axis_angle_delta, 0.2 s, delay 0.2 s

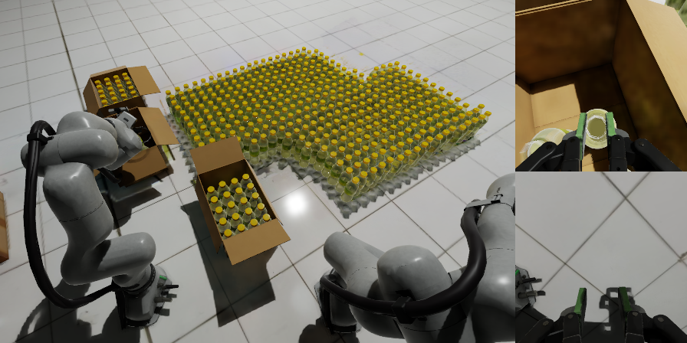R 63 -780 331, 0 0 -100, -22 -98 0, 41. L 687 606 168, 64 21 -74, 31 -95 0, 26. Camera -236 -65 1104, 59 1 -80, 2 -100 0

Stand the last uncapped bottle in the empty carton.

right position: 0.0 0.0 0.0; rotation: -0.39 -0.87 0.31 0.1; gripper: 4.0
left position: -0.4 -0.1 -0.1; rotation: -0.05 0.32 -0.95 0.4; gripper: 5.6
